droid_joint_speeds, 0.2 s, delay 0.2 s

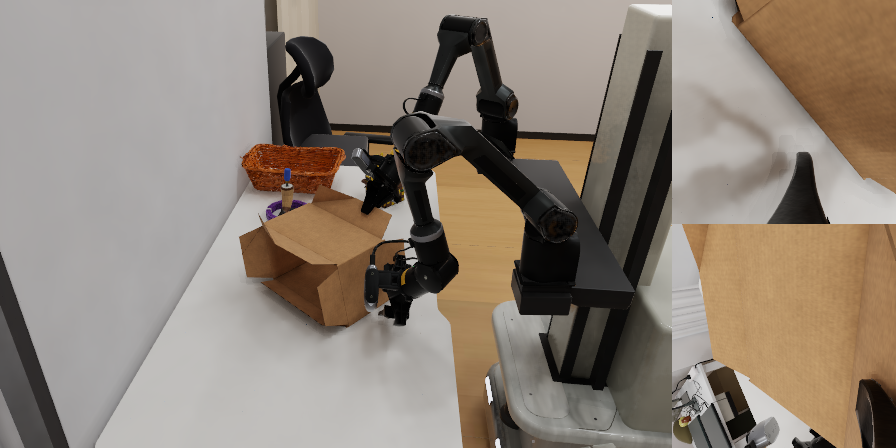R joints 50 121 -58 0 -20 86, 322 77 172, 48 59 -64, -41 -49 -77, 3. L joints 14 138 -28 52 -54 -46, 276 230 42, 42 -54 -73, 4 -79 61, 61. Camera 276 1183 758, 9 -87 -49, -99 -11 0

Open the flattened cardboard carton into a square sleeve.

[0.01, 0.00, -0.01, 0.03, 0.02, -0.02, 1.00, -0.01, -0.01, -0.05, 0.03, 0.04, -0.07, 0.38]
